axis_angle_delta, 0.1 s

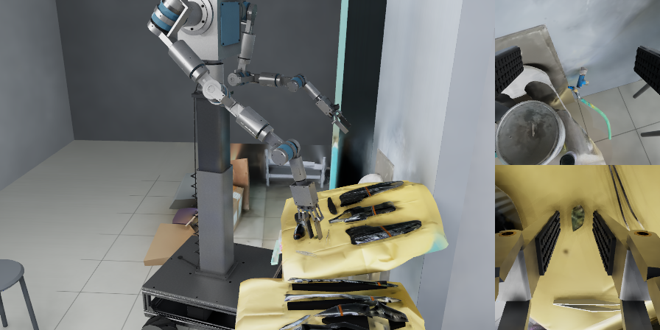R 562 -370 -1, 27 7 -96, 91 -34 23, 30. L 564 396 201, 73 1 -68, -1 -100 -3, 92. Base. Camera 837 -1892 834, -32 88 -34, 94 34 0

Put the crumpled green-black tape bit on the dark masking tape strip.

right position: 0.0 0.0 -0.2; rotation: -0.07 0.27 0.96 0.3; gripper: 2.9
